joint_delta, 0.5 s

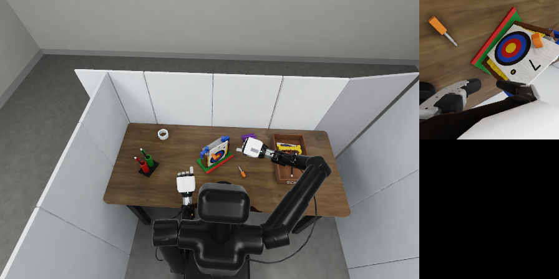R joints -87 -52 127 3 -24 0 -59, 471 -135 181, 37 44 -82, 11 85 51, 23, tips -5 121 182, -5 162 177, -14 122 115, -33 124 111, -52 127 109. L joints 27 -10 -17 -25 103 15 21, 370 146 141, 90 -7 -44, 44 -2 90, 25, tips 9 121 179, 7 164 176, 17 124 115, 36 124 110, 55 128 108. Camera -186 30 1253, 57 1 -82, 1 -100 -1

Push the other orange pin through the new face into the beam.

R632501496493007755617511t500497501i500502501l500500500 L659561633347163484461507i500499500r500500500
